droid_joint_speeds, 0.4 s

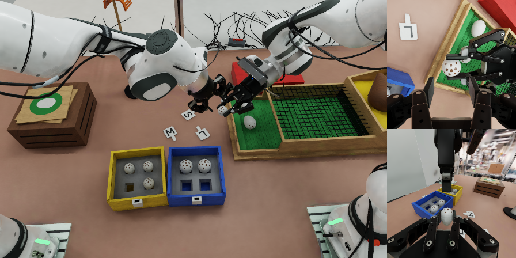R joints 6 20 15 -124 65 108 -142, 387 -136 192, -45 80 -41, 87 49 2, 37. L joints -22 20 -38 -113 26 158 -106, 367 -104 254, 25 -44 -86, 42 -76 50, 50. Camera -195 7 869, 60 -4 -80, -7 -100 0

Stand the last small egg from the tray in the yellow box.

[0.00, 0.00, 0.00, 0.00, 0.00, 0.00, 0.00, 0.59, 0.01, 0.00, -0.01, 0.00, 0.01, 0.00, 0.00, 0.43]
